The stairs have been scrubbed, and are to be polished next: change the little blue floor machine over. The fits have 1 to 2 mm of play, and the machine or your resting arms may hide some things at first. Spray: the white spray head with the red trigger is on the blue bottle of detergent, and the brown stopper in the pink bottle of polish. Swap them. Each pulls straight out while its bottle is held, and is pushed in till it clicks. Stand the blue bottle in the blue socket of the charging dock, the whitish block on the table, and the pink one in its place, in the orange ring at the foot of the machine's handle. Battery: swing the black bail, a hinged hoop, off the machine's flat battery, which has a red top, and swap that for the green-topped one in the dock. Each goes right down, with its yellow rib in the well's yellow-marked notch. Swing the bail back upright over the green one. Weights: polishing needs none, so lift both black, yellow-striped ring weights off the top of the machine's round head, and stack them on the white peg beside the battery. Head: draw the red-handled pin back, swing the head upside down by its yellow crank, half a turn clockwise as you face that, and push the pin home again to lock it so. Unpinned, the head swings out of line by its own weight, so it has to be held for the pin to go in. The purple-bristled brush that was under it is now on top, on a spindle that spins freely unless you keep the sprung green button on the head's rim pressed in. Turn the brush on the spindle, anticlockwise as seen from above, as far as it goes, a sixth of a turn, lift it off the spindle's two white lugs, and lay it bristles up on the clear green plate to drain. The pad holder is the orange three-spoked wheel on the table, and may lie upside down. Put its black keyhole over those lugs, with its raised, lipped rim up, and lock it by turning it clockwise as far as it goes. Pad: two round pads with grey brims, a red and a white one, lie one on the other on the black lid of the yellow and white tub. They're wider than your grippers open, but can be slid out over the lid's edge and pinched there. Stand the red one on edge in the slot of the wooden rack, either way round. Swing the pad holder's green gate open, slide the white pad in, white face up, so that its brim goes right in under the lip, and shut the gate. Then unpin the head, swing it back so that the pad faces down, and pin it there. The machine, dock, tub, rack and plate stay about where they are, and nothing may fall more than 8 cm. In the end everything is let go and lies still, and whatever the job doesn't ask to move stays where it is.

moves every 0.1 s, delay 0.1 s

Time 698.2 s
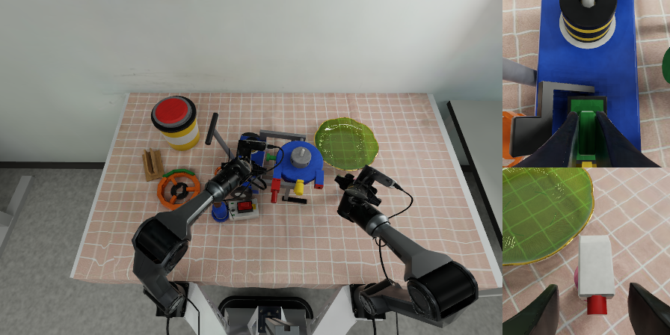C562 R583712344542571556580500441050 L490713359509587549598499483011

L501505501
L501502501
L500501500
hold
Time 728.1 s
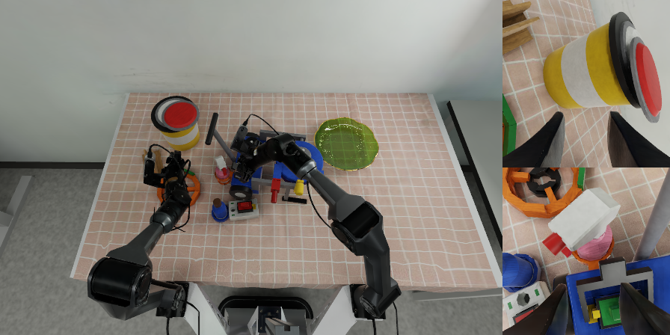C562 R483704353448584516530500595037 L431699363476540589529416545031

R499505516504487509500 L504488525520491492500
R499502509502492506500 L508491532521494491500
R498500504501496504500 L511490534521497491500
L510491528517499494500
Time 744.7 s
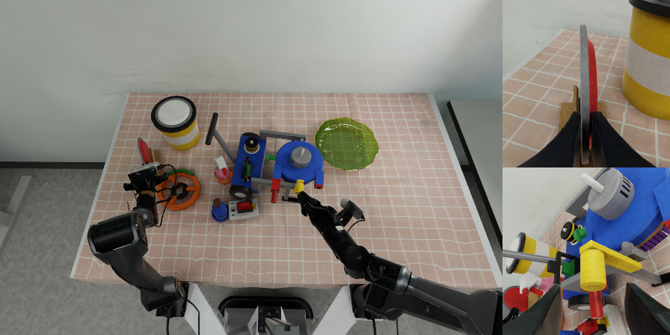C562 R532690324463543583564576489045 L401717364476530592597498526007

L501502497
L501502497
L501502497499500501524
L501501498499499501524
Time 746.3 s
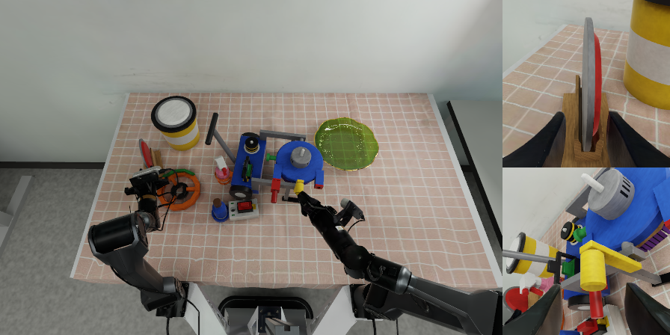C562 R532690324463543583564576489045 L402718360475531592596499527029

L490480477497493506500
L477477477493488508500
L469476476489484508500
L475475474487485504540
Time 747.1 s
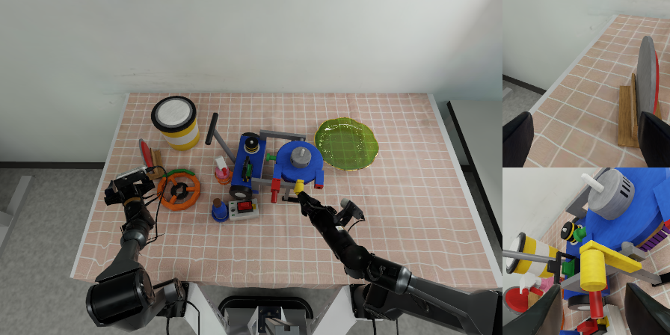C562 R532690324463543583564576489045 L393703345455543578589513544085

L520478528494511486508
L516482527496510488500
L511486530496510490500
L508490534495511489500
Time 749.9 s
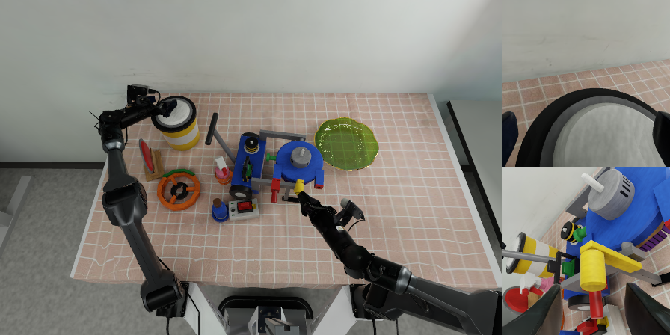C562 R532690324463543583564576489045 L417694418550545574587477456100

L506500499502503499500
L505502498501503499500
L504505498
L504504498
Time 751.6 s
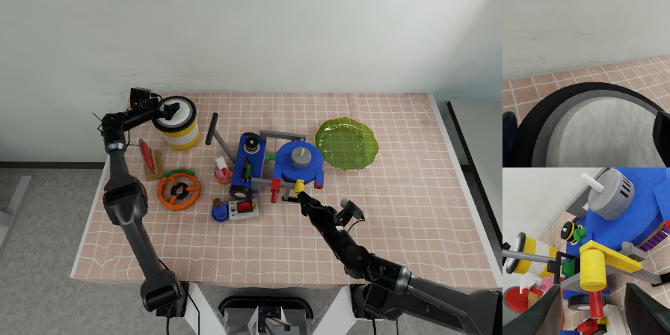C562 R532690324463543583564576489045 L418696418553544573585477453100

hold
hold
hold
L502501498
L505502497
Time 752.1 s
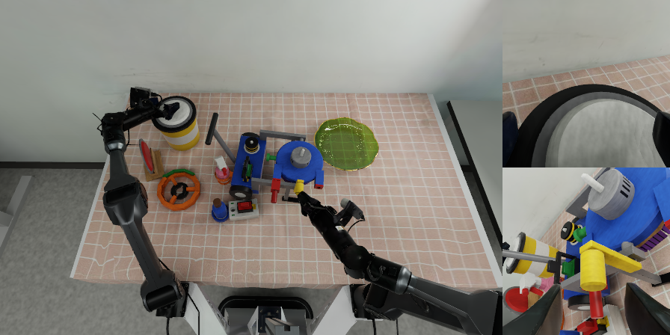C562 R532690324463543583564576489045 L418696418553543573585477452100

L507503495
L508501495
L506501497
L503501499
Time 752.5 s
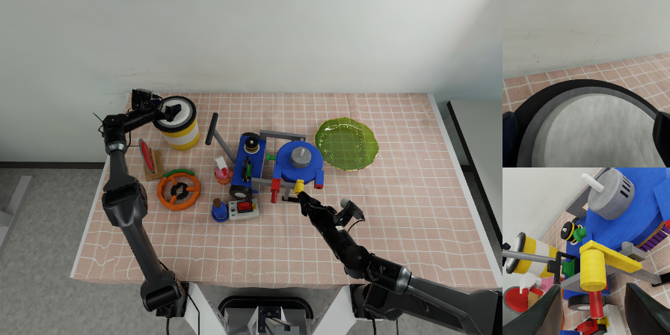C562 R532690324463543583564576489045 L420696416554543572584476452100

hold
hold
L502501500
L503501499
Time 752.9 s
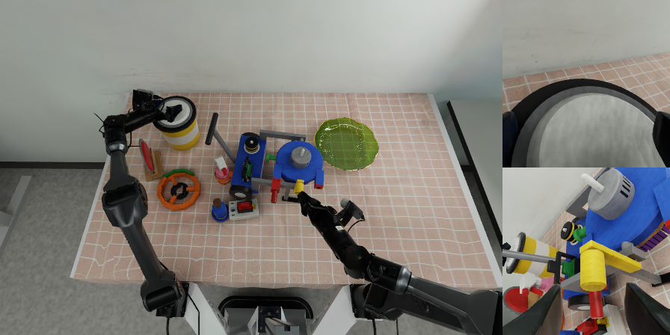C562 R532690324463543583564576489045 L421696415554543572584476452100

L506501497
L509501495
L512501493
L514502492
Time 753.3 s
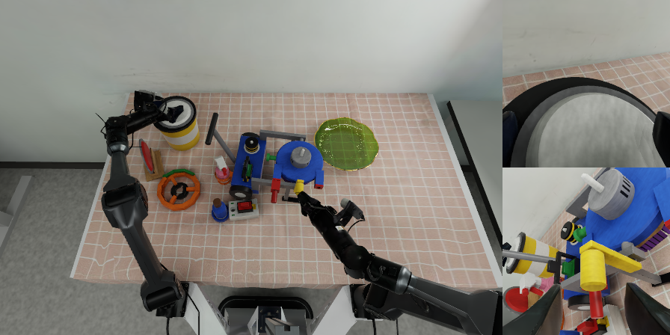C562 R532690324463543583564576489045 L423696414553543573585477452100

L514501492
L513501493
L509501495
L507501495
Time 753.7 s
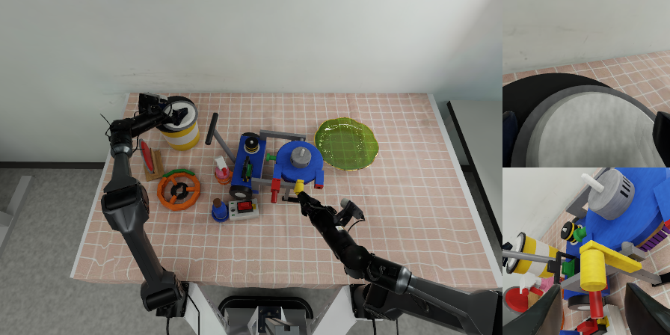C562 R532690324463543583564576489045 L427697411553543573585477452100

L507501495
L507501495
L507501496
L507501497
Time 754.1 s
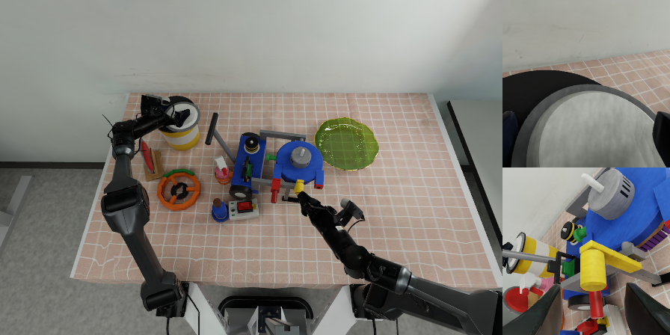C562 R532690324463543583564576489045 L429697410553543573585477452100

L506501496
L505501497
L503501499
hold
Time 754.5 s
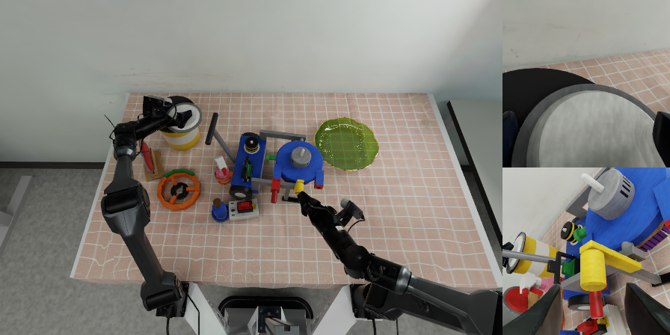C562 R532690324463543583564576489045 L430697409553543573585477452100

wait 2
L498501501
L496501502
L494500503
L492501504
L494502503
L495504501
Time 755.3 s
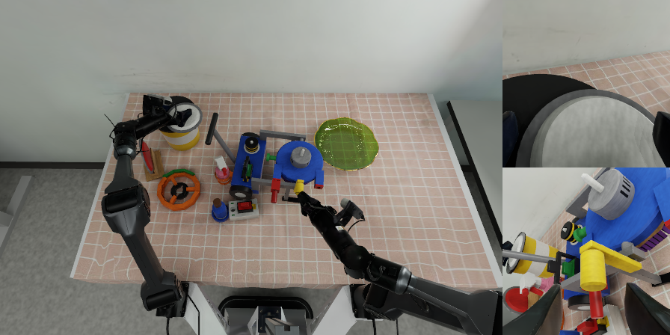C562 R532690324463543583564576489045 L430696410553542574585478452100

L496500500
L496496500
L496486499
L496477498
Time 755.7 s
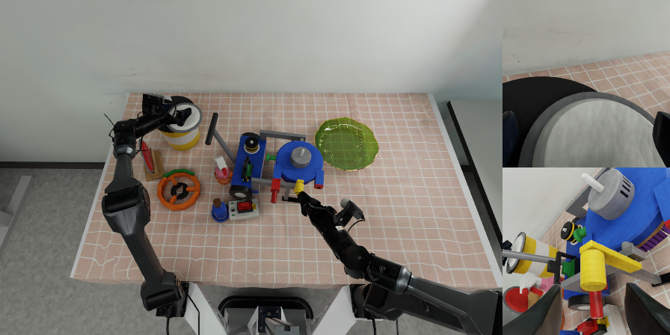C562 R532690324463543583564576489045 L430695410553543574585478452100

L504469487497501498500
L511463475496501497500
L516465467496502496500
L519472463496502496500
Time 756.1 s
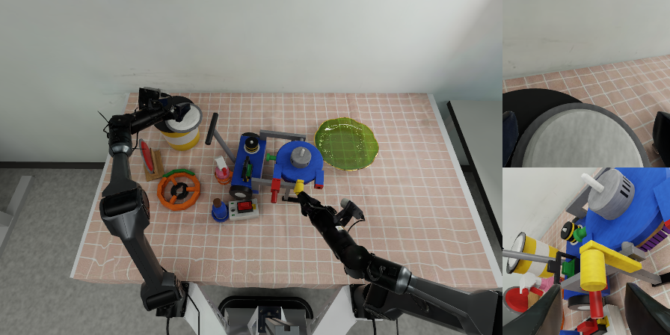C562 R532690324463543583564576489045 L432685406554543572584475452100

L519480463495502496500
L513489474495502497500
L515490474495502497460
L517490469495502497460
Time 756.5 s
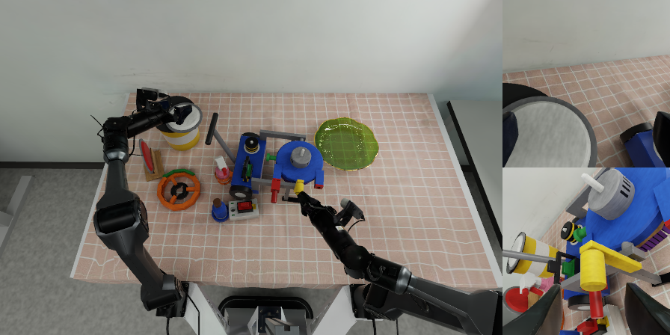C562 R532690324463543583564576489045 L437676396556543570583470452093

L520489463495502497460
L516490472496502498474
L515492472496502497487
L516494468495502497500
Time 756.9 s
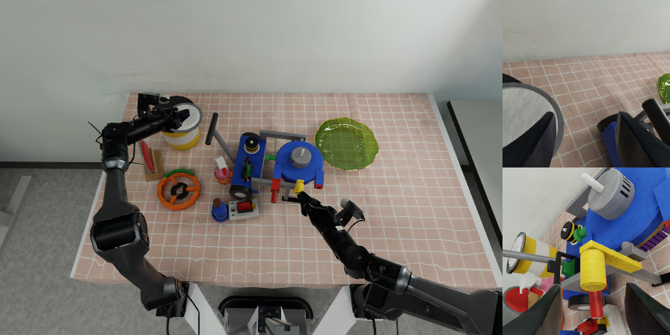C562 R532690324463543583564576489045 L442672386559544568581466453042

L519494462494502497500
L515494471496502498500
L516496471495502497500
L519499468494502496500
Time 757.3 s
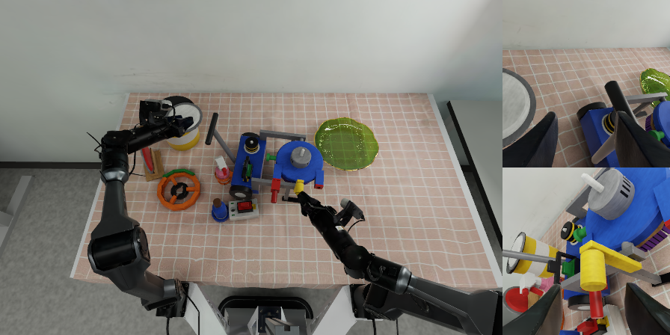C562 R532690324463543583564576489045 L447669376561545566579461453041

L523501463492502496500
L517501473494502497500
L518503473493502497500
L521505470492502496500
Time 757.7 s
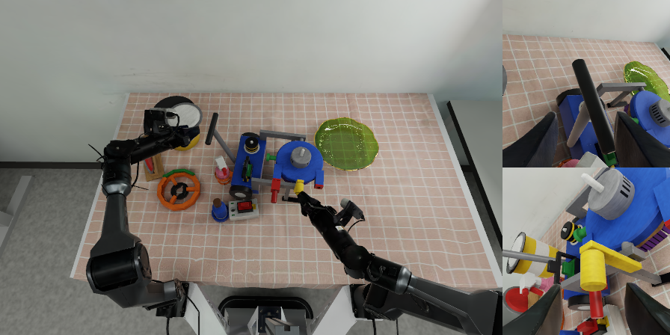C562 R532690324463543583564576489045 L453668366563546562577455454041

L526506465490503495500
L519505475493503496500
L520506475492503496500
L522509472490502496500
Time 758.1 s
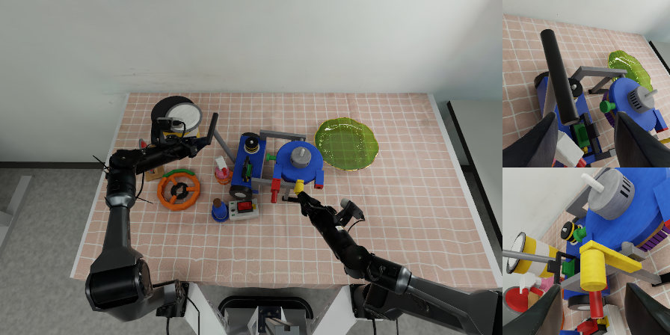C562 R532690324463543583564576489045 L461669356567547557573448457041

L527510466488503495500
L519508474490502497500
L518509473490502497500
L519511470489502496500
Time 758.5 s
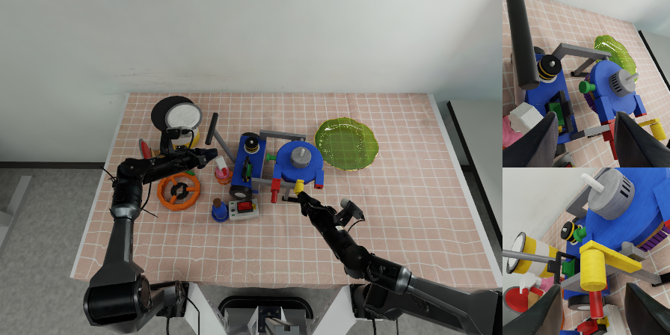C562 R532690324463543583564576489045 L468670346571549551570440461041

L522513464487503496500
L516510474490502497500
L518513476490502497500
L522516475489502496500
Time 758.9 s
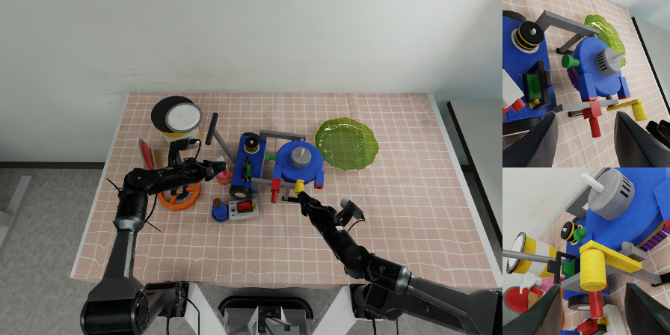C562 R532690324463543583564576489045 L474673337574551544566433466041

L522517476489502497500
L525520484489502497500
L528524491489501496500
L525523495491501497500
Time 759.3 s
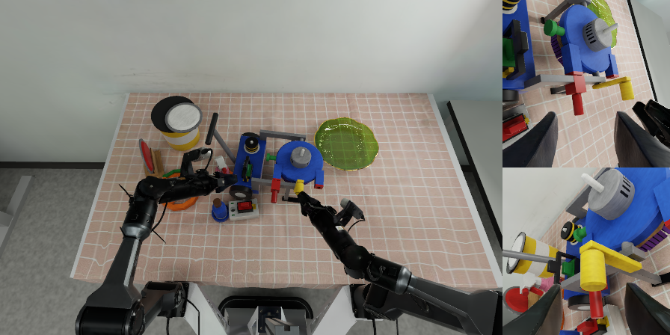C562 R532690324463543583564576489045 L484679328578553533562426472041

L525527501491500497500
L527530505491500498500
L530533507491499498500
L520525506493499499500
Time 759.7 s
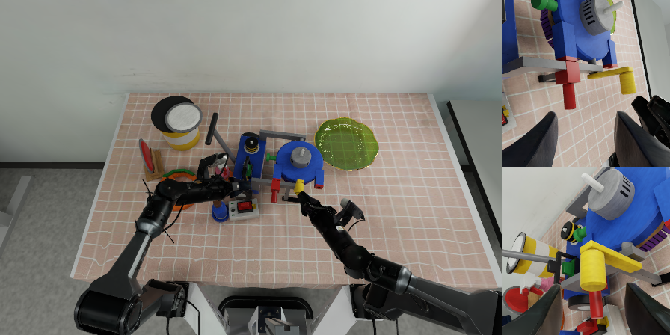C562 R532690324463543583564576489045 L492686328580553528559423477041

L518526504494499501500
L518527502495500502500
L520528500494500502500
L516526501495500502500
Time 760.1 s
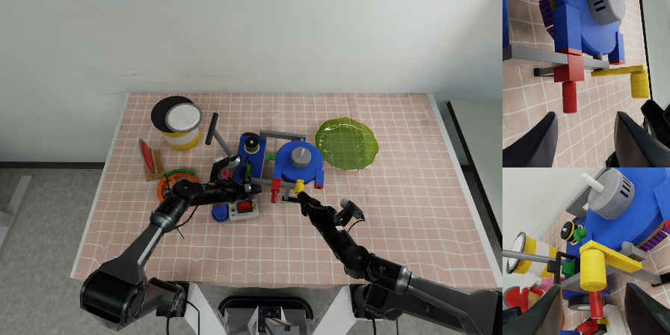C562 R532690324463543583564576489045 L500694328580555524559421483041

L513521502496500502500
L510519501497500502500
L508516500497500502500
L506514500498500502500
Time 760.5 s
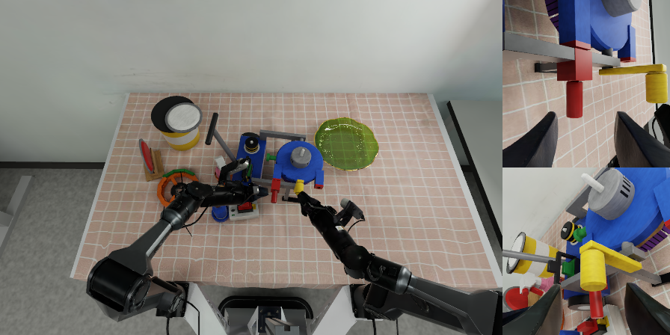C562 R532690324463543583564576489045 L503699328579557523560422486041

L505513500
L505513500498500502500
L505513499497500502500
L504513499497500502500
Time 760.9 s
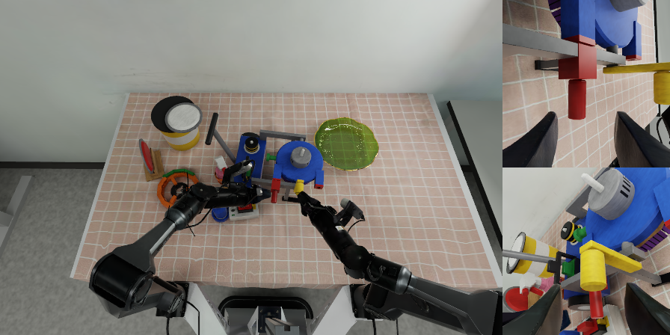C562 R532690324463543583564576489045 L506702327578558522561422487041

L502511500
L501509501
L500507501
L500506501
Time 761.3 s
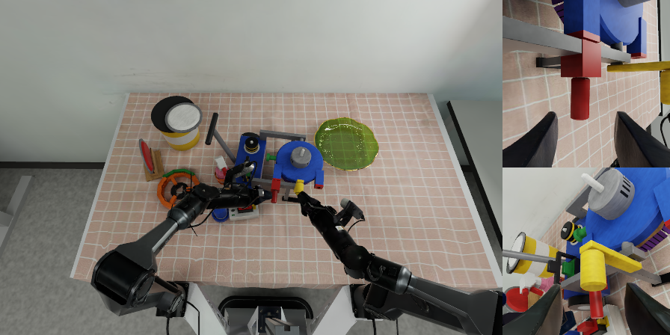C562 R532690324463543583564576489045 L506703327578559521562422488041

L500506501
L500506501
L500504501
L500502500
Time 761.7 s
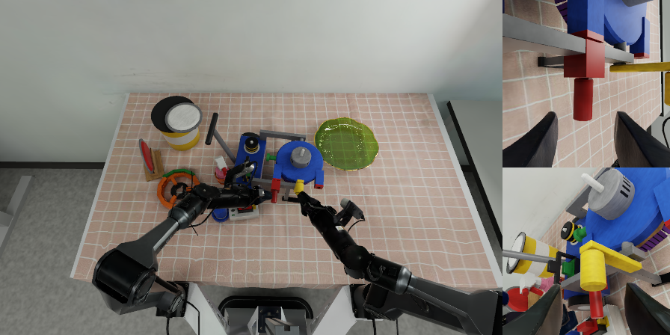C562 R532690324463543583564576489045 L506704327578559521562423489041

hold
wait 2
R498501503 L503503501
R497503507 L506506502
R493507516 L514512505
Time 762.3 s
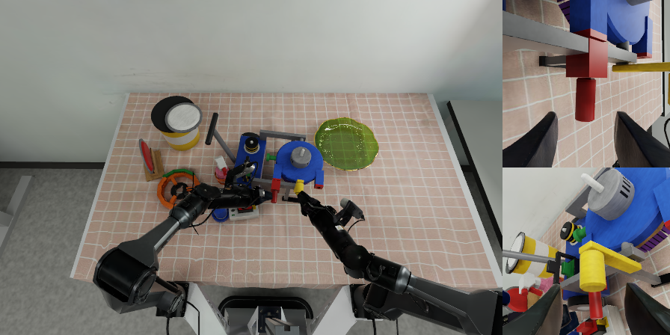C562 R532691324464543583564576489045 L507705327577560521563423489041

R490510522 L521515507
R491507517 L517510507
R492505514 L514505507
R494504514501500501500 L514503508503501498500
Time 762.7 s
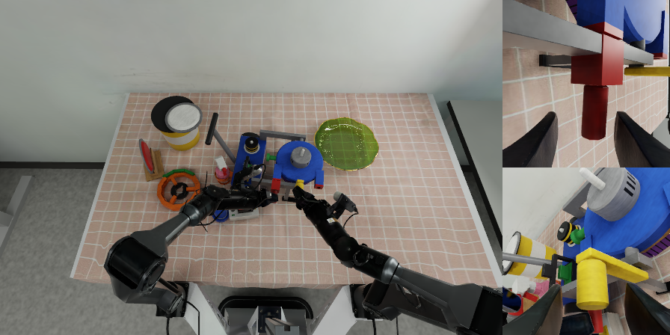C562 R529694330463543582565576489045 L511711328577561520563423491041

R496503510 L511501506503501499500
R498501505 L506498505
R499499502 L503495503
L502495503
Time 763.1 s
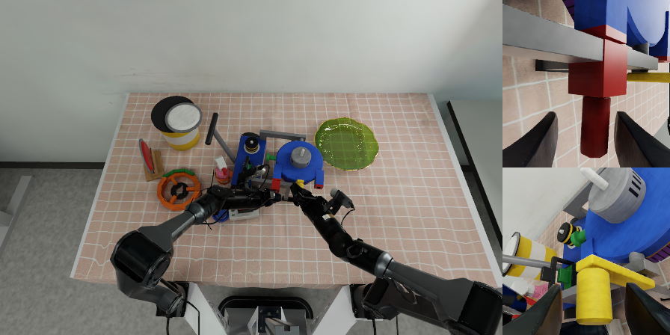C562 R528695332462543582565576490045 L514713329577561520563423490041

L502495503
L502495502
R500499501500501501460 L502496502501501499460
R500500500500501500460 L501497501501500499460
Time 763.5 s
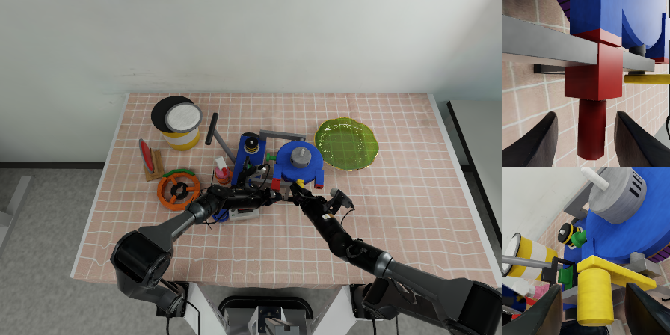C562 R528695333462543582564576490038 L514712329577560520563423489033

R501500500500500500469 L501498501500500499476
R501499500500500500477 L499501500500500500483
R501500500500500500477 L499501500500500500483
R501500500500500500477 L499501500500500500483
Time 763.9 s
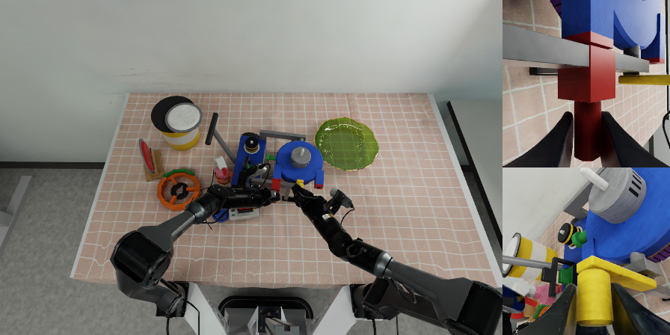C562 R528695333462543582564576490024 L515712329578559520562423488018

hold
hold
L499501498
L499501496
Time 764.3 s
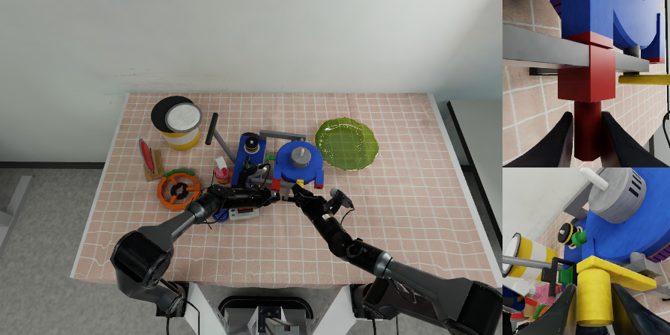C562 R528695333462543582564576490024 L515712329578559520562423488018

L498501491
L498501487
L498501488
L498500489
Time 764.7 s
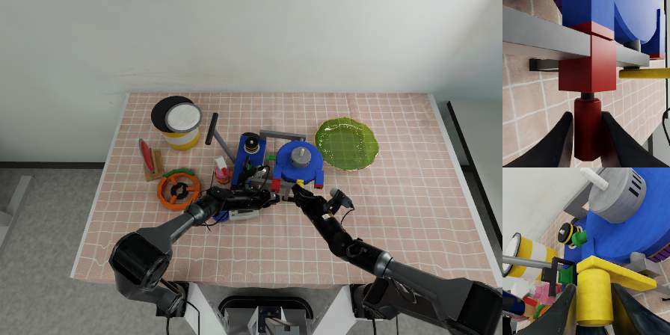C562 R527695333462543582564576490024 L515712327578559520562422488018

L498500489
L497500488
L498501489
L498500489
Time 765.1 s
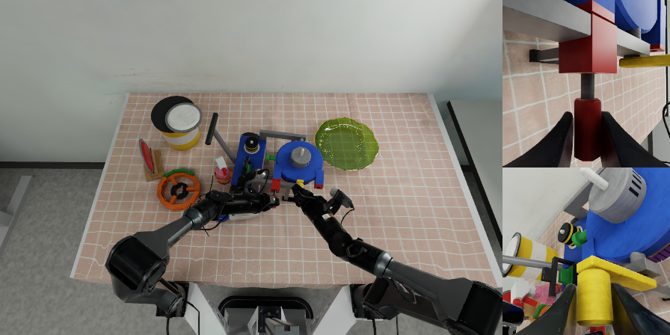C562 R527695333462543582564576490024 L514712324578559520562422488018

L498500489
L498500492
L498500495
L499500496
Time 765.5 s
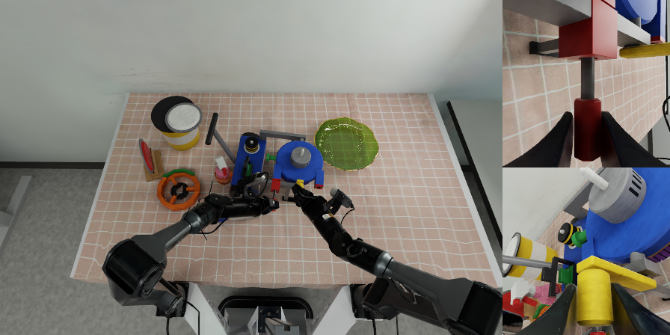C562 R528695333462543582564576490024 L514712323578559520562422488018

L499500497
L499500497
L499500497
L499500497
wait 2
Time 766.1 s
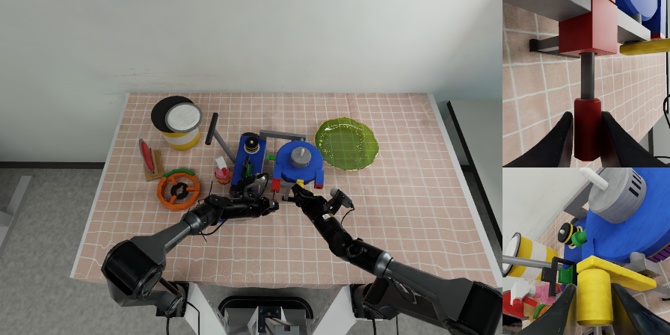C562 R528695333462543582564576490024 L514712322578559520562423488018

hold
hold
R504500500
R509500500
R519504498500501500490
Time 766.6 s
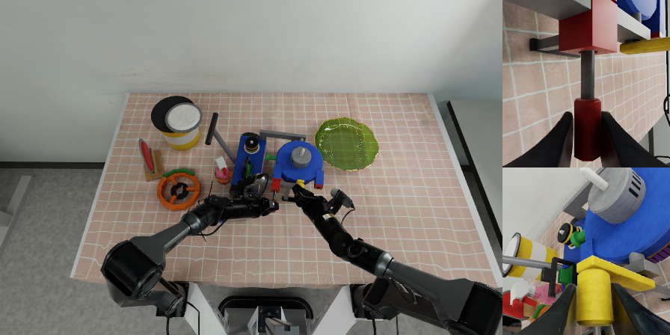C562 R529695332462543582564576490024 L514712322578559520562423488018

R527507497
R528512497
R525515498501501500490
R520516499
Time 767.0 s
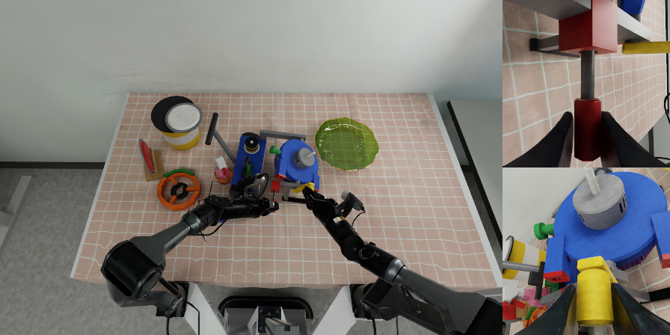C562 R538699331463543582565575489024 L514712322578559520562423488018

R516516499
R512518500
R511520500
R507527500
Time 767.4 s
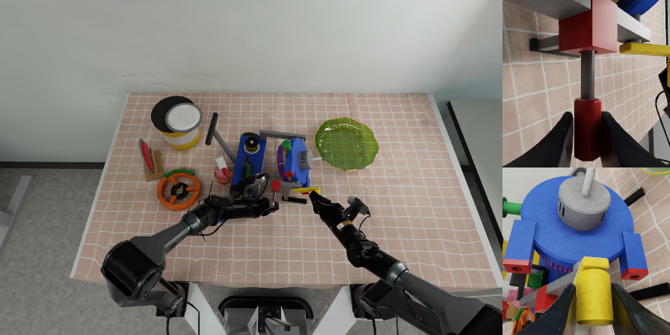C562 R542705330463543582565575489024 L514712322578559520562423488018

R504533500
R497536501
R491536502
R482532503
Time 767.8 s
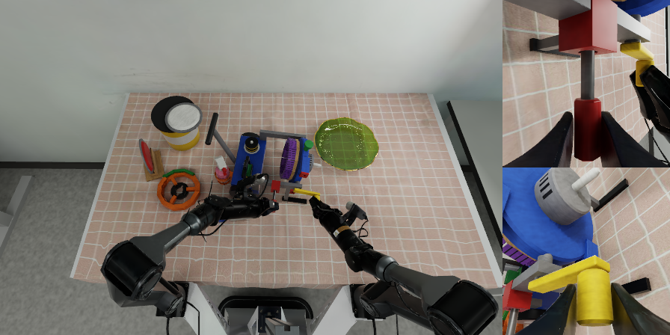C562 R543718330464543583565575489024 L514712322578559520562423488018

R478527504500500502490
R483518504
R483512504
R481509504
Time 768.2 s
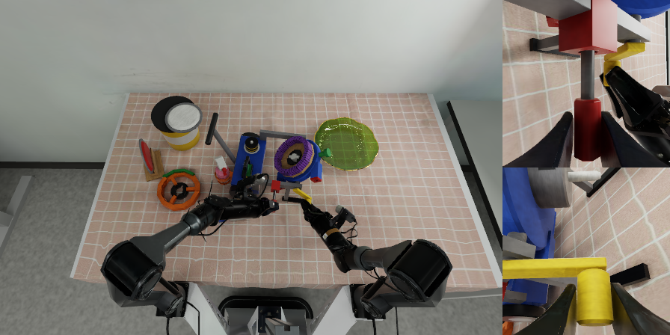C562 R538725331463543582565576489024 L514712322578559520562423488018

R481508504
R483506504
R485505504
R487503504
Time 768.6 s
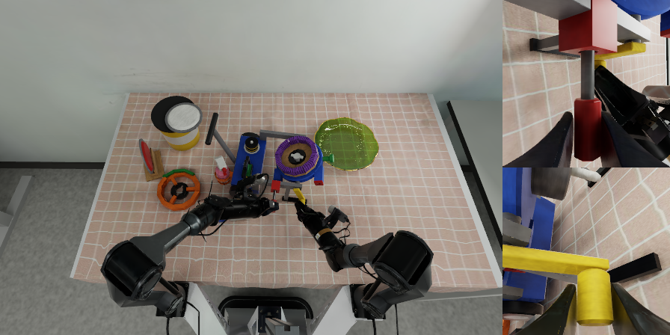C562 R533727332463543582565575489024 L513712322578559520562423488018

R488502503
R488501503
R488501503
R489501503
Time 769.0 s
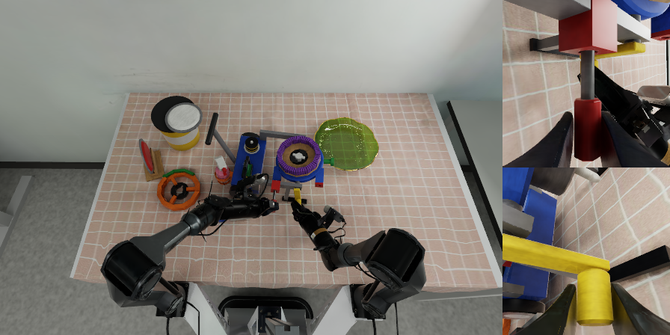C562 R530728332463543582565575489024 L513712322578559520562423488018

R492500502
R495500502
R496500502
R497500502
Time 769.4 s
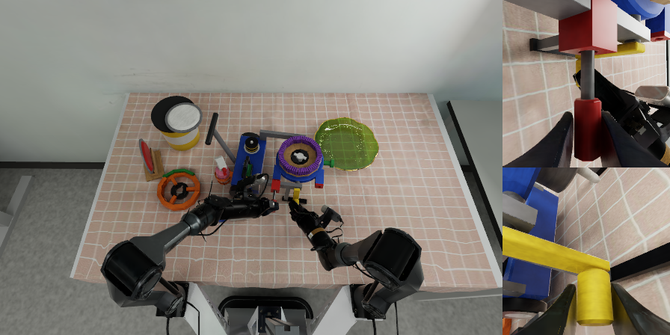C562 R529728332463543582565575489024 L513712322578559520562423488018

R496500501
R497499501
hold
hold
